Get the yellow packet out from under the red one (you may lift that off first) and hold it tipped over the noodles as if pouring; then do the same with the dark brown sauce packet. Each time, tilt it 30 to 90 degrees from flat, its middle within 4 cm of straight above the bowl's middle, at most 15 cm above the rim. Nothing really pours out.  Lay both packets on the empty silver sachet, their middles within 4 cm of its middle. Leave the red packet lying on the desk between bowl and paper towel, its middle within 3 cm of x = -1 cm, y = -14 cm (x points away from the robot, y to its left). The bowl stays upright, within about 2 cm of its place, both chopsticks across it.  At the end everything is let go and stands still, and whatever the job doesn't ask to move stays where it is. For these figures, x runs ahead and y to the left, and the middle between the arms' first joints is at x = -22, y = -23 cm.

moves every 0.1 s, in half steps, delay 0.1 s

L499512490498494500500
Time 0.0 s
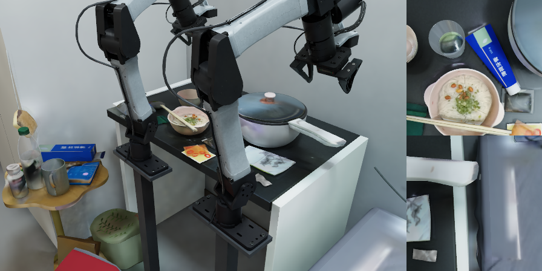C529 R575577457538588530566497425098 L496579546535588533568501426098

L498524480496488500500
L499544464494476502500
L497552456494466502500
L492558450492458503500
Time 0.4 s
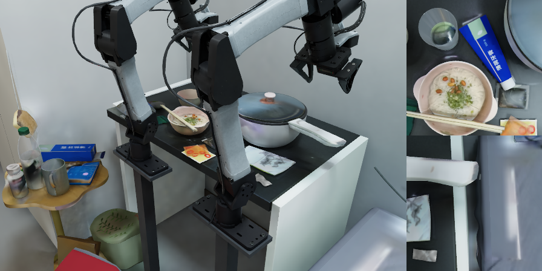C529 R575577457538588530566497425098 L497585541532590531570499429098

L491560455492452503500
L489548467494456500500
L490548469496454500500
L491554465496452500500
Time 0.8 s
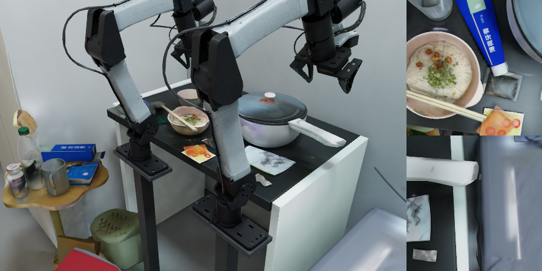C529 R575577457538588530566497425098 L496595532524592530581497442098

L492546471496456500500
L492548471496454500500
L493552466496452500500
L494544470498458500500
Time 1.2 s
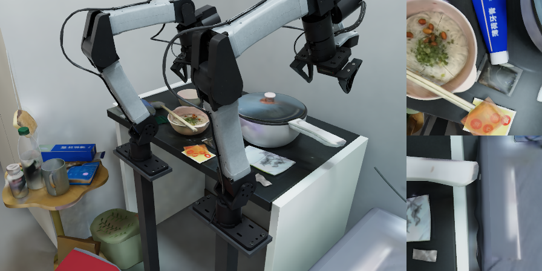C529 R575577457538588530566497425098 L496604525517594529590497457098

L494546470498454500500
L495552466498452500500
L494546470498458500500
L496548468498456500500
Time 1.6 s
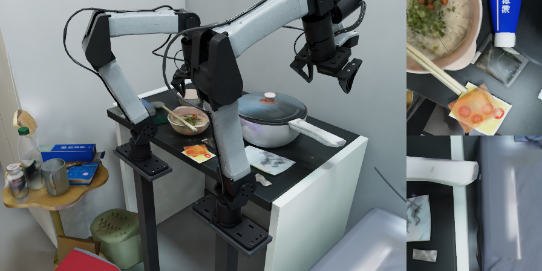C529 R575577457538588530566497425098 L495613517509596526596498474098

L497556464496454500500
L498552468496458500500
L495554466496456502500
L497556464496456500500
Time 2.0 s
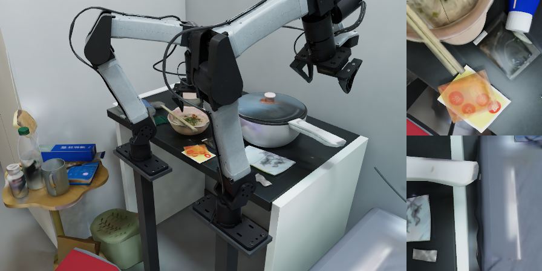C529 R575577457538588530566497425098 L495621510503597524600499491098

L497554464496460502500
L496548468494462502500
L498540472494468500500
L498536474494472500500
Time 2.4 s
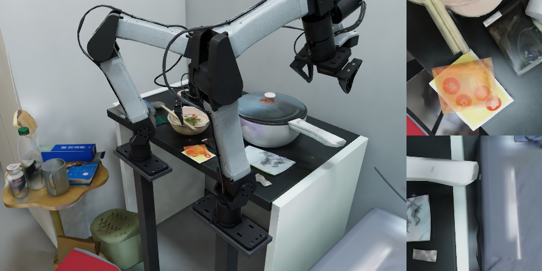C529 R575577457538588530566497425098 L495628504498598522600501508098

L496532476496478500500
L496528478496482500500
L497524482496484500500
L497520484496486502500
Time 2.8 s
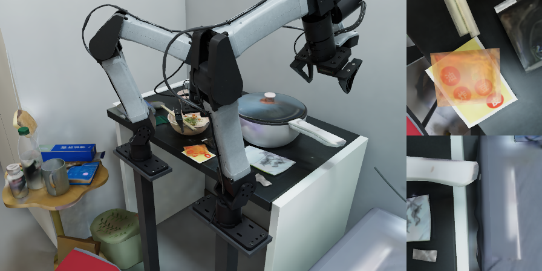C529 R575577457538588530566497425098 L495633501496598520598500518098

L497520484496488502500
L497522484496490502500
L497520486496490502500
L497516490498494502500
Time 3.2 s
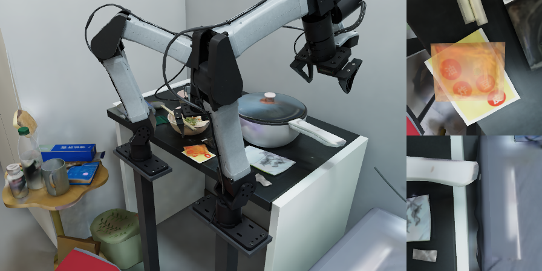C529 R575577457538588530566497425098 L495635499495598518597501523098

L498510494
L496508494
L496508496
L496508496
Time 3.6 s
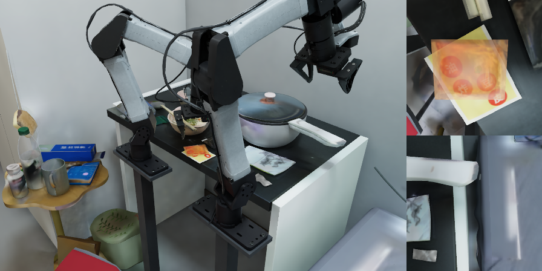C529 R575577457538588530566497425098 L495636498494598517597501525098

L498506498
L500504498
hold
hold
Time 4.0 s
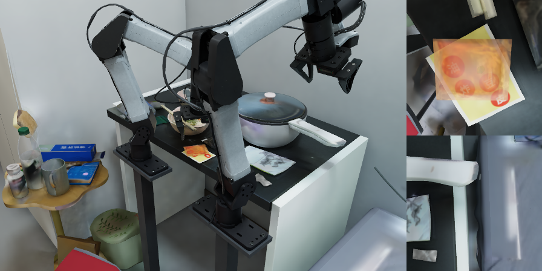C529 R575577457538588530566497425098 L494636498494598517597502525098

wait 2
L497516508500500500495
L493534517500502500495
L490546523500504502492
L488544525500506504494
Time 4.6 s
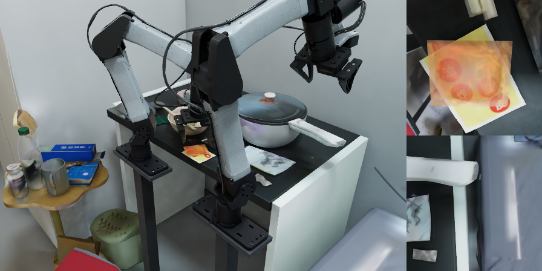C529 R575577457538588530566497425098 L495640499495598517597500526093

L488538523500508504500
L489524517500508504500
L493520513500506504500
L497518510
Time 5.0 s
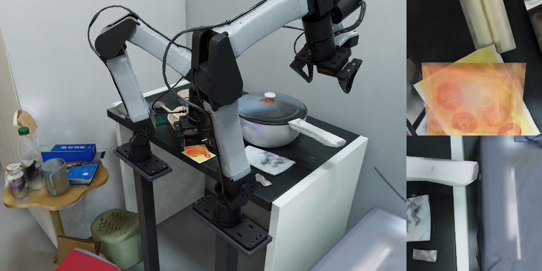C529 R575577457538588530566497425098 L493646501494598517597501525088

L497520510
L495516508
L497514508
L496514506
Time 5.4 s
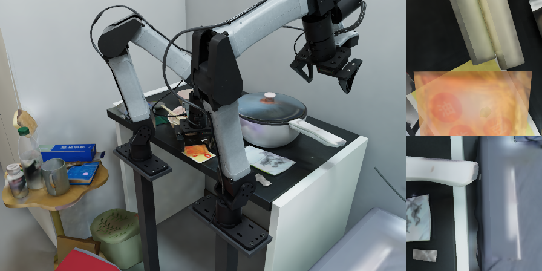C529 R575577457538588530566497425098 L493650502494598517597502524088

L496516506
L496512506
L496506506
L498500506
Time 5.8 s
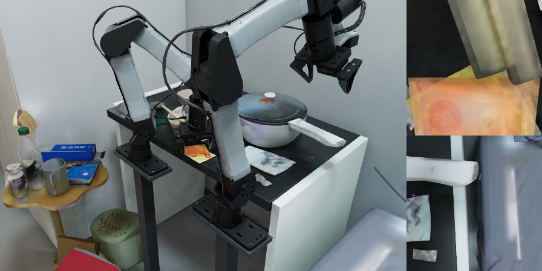C529 R575577457538588530566497425098 L493652502494598517597502524088

L498500506
L498498506
L498500506
L500498506
L500498504
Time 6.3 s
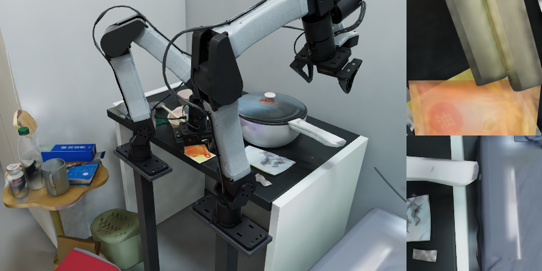C529 R575577457538588530566497425098 L493652502494598517597502524088

hold
hold
hold
L500500502500500498495
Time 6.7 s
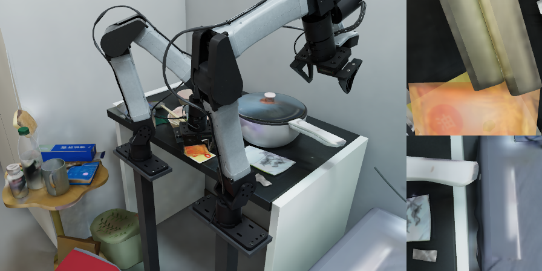C529 R575577457538588530566497425098 L493652503494598517597502523088

L500498502500500498495
L500500502500500500490
L502500500500500498490
L502500500500500498490
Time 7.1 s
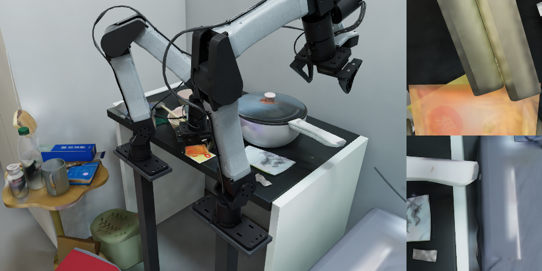C529 R575577457538588530566497425098 L493652503493598517597503523078

L500500500500500500490
L500500500500500500490
L500500500500500500490
L500500500500500500490
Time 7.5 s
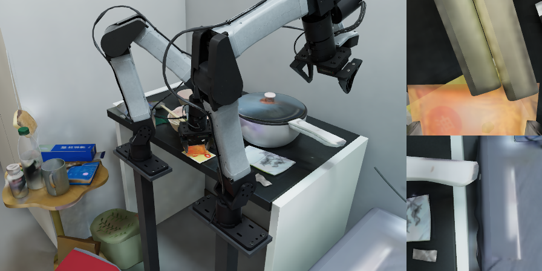C529 R575577457538588530566497425098 L493652503494598517597502523062

L500500500500500500490
L500500500500500500490
L500500500500500500490
L500500500500500500490
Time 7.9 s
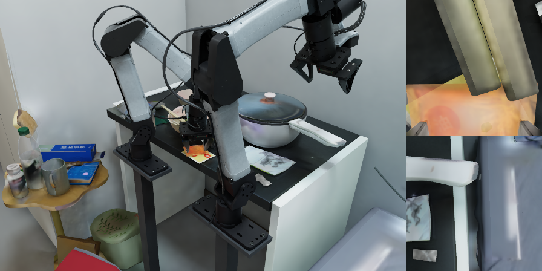C529 R575577457538588530566497425098 L493652503494598517597502523056

L500500500500500500505
hold
L510484501501500490500
L518470503502500480500
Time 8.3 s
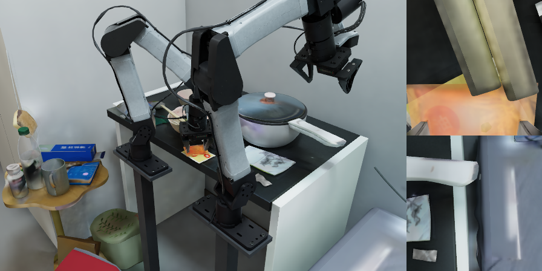C529 R575577457538588530566497425098 L493652503494598517597502523055

L522456494503500484500
L515450485502500496500
L520432474498498506500
L540410469500498504500
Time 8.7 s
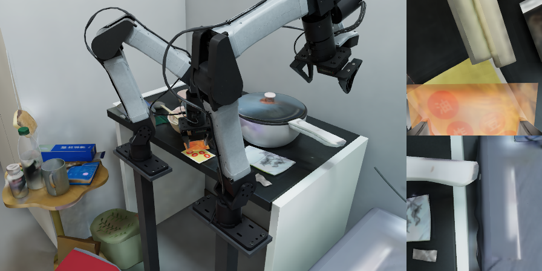C529 R575577457538588530566497425098 L493646502498598517598498522055

L544416471500496502500
L536434473500494500500
L523460482500494500500
L517478489500494498500
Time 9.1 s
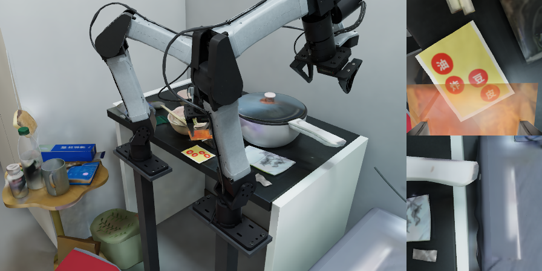C529 R575577457538588530566497425098 L497635498494598517598502521055

L514488493
L512490493
L512490493
L512488493
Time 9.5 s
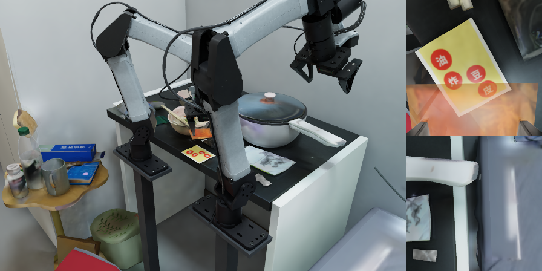C529 R575577457538588530566497425098 L498634497494598517598502522055

L510492495
L506496498
hold
hold
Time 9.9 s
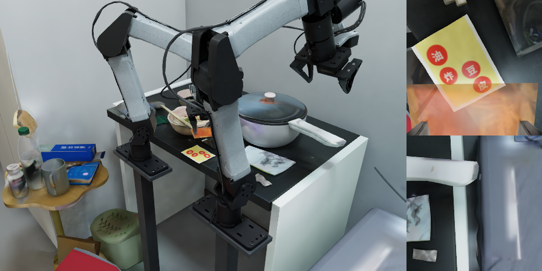C529 R575577457538588530566497425098 L499633497494598517597501523055

hold
R488510507500494500500 L487498515500504500500
R477520512500486500500 L474498530500508500500
R461528521500478500500 L458496549500514500500
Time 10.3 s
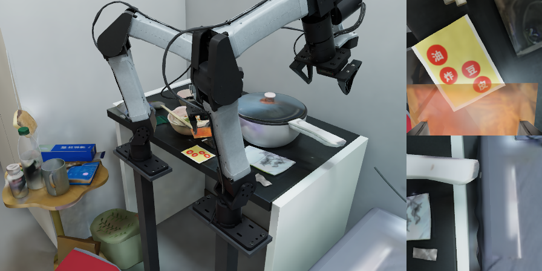C529 R575579457536588530567498426098 L499632498495598517597501523055

R452530528500470498500 L439500563500522502500
R452526530502470498500 L434506559500526506500
R452528530502468498500 L434508559500530506500
R452530532502466498500 L432508559499532508500
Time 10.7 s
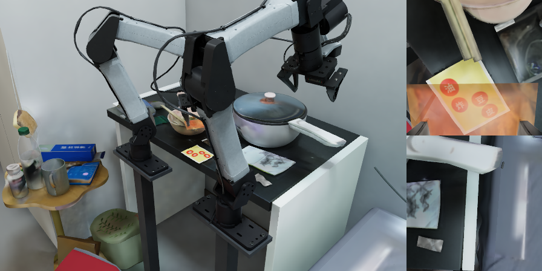C529 R568585460532589532576497435098 L492630508499598518598498521055

R448534534502464500500 L428508562499534508500
R462524527502472500500 L447510540499534508500
R462522525504472500500 L447512538499536508500
R458526529504470500500 L443512544496534506500
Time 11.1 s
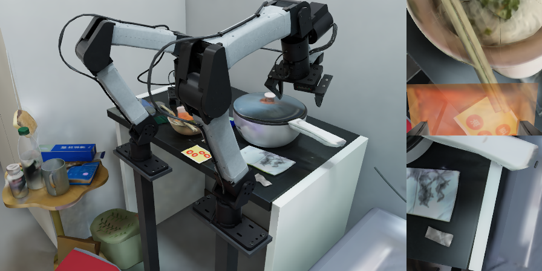C529 R561590464526590536584497447098 L484629518499598519599499513055

R448532532502466500500 L434512555496534506500
R460522525502474500500 L455512538496534504500
R462522523502474500500 L457512537498538504500
R460524527504470500500 L453510544498536502500
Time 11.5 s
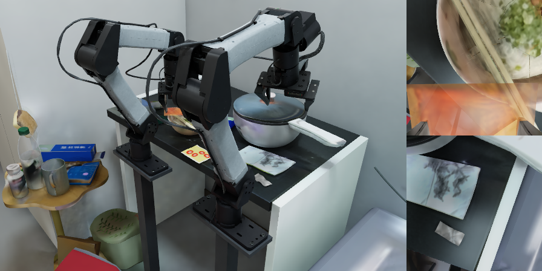C529 R554596468521590538591497459098 L475629527498598518600501505055

R450532530504466500500 L444508556498536502500
R460522523504472502500 L463508539498534502500
R460522523502472502500 L467502545500536500500
R458526527504470500500 L464494559502534498500
